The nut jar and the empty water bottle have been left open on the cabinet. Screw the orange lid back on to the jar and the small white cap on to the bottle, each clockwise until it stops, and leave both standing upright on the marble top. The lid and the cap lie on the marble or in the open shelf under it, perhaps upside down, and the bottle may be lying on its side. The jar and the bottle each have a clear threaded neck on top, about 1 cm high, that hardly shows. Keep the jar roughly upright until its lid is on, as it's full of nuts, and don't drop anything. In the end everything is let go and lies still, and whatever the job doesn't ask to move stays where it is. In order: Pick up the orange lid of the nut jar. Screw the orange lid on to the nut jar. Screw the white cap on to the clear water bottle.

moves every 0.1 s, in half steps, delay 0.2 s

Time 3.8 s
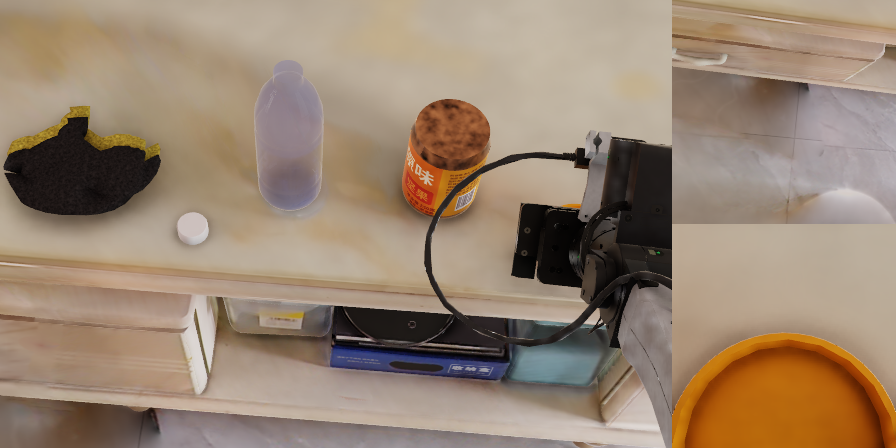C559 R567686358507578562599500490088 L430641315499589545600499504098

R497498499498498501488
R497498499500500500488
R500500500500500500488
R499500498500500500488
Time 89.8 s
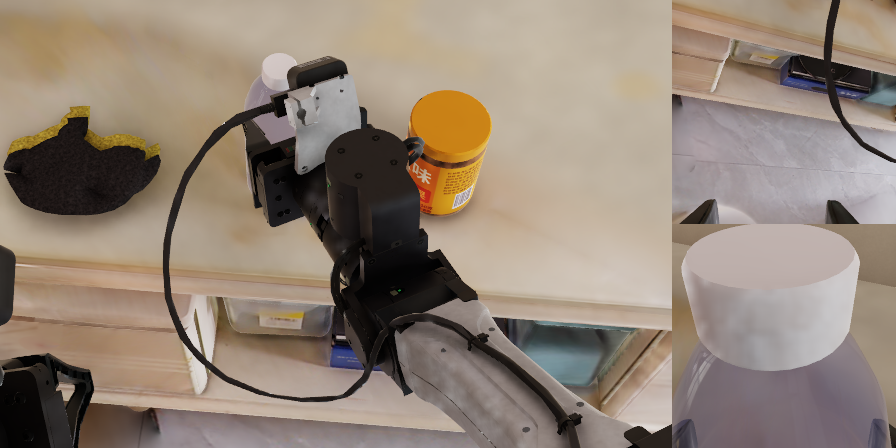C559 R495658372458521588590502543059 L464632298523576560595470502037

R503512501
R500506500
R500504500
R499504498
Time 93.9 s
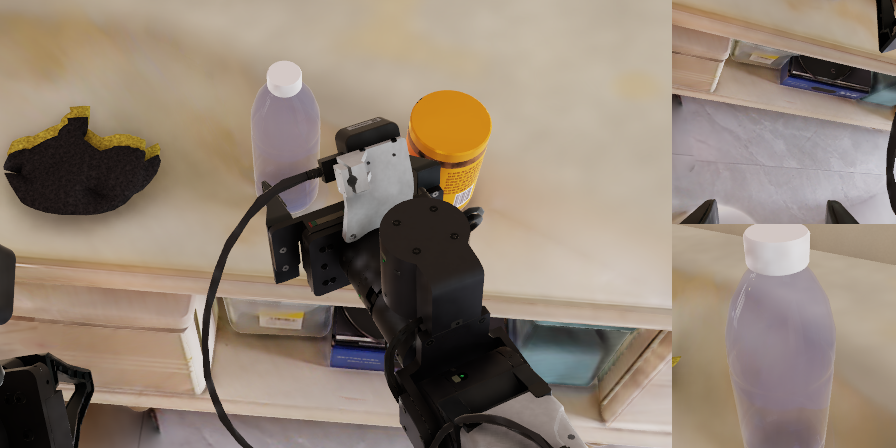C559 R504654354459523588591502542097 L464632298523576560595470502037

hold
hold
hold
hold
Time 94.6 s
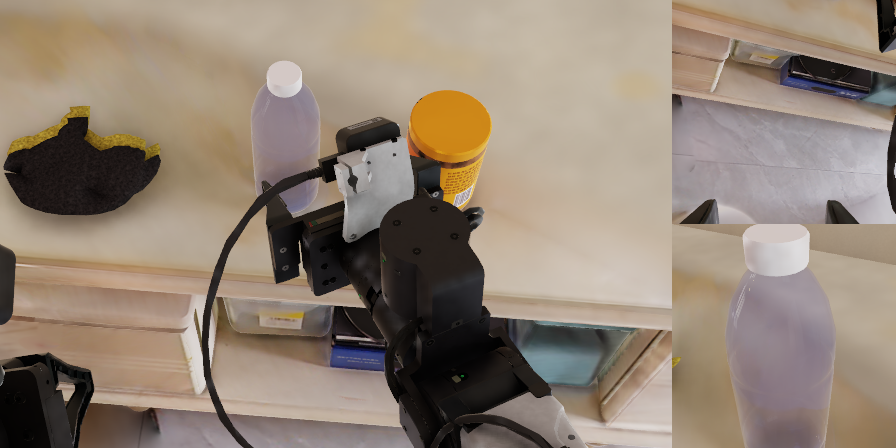C559 R504654354459523588591502542097 L464632298523576560595470502037

done
